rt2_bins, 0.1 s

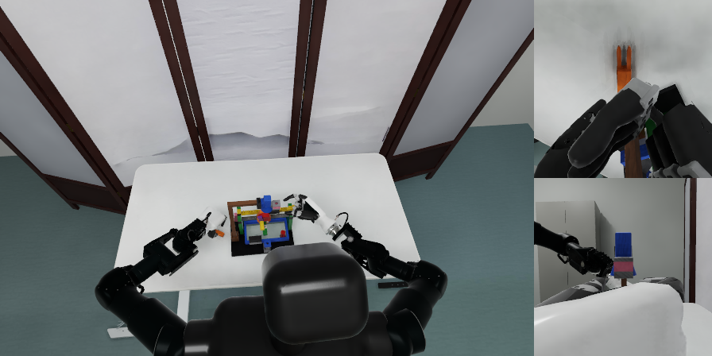R 433 -38 234, -5 95 30, 100 5 -2, 42, tips -18 135 187, -13 186 188, -25 143 149, -46 148 144, -68 151 138. L 445 214 44, -12 -25 -96, 88 -48 1, 35, tips 44 115 189, 44 187 194, 49 130 149, 69 134 140, 89 138 129. Camera -104 41 1182, 57 -2 -82, -4 -100 -1

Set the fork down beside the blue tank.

0 128 128 128 128 128 128 129 128 128 128 128 128 128 128 128 128 128 128 128 128 128 128 128 128 128 128 128 128 151 128 128 128 128 128 128 128 128 128 128 128 128 128 128 128
